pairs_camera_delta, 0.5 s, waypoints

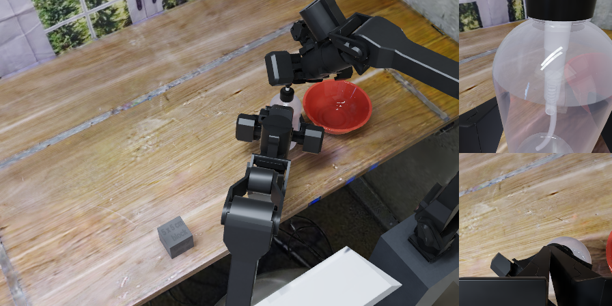R 123 -158 1090, -45 11 88, 88 -13 46, 0. L 123 -84 1202, 22 -62 75, 98 17 -14, 60. Camera 1021, -1 -58 -81

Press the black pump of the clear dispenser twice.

R: position x=+1 y=-3 z=-5 rotation rx=+1.0 ry=-0.9 rz=+0.7 | L: position x=+1 y=+0 z=+0 rotation rx=+0.0 ry=+0.1 rz=+0.4 grip=-40
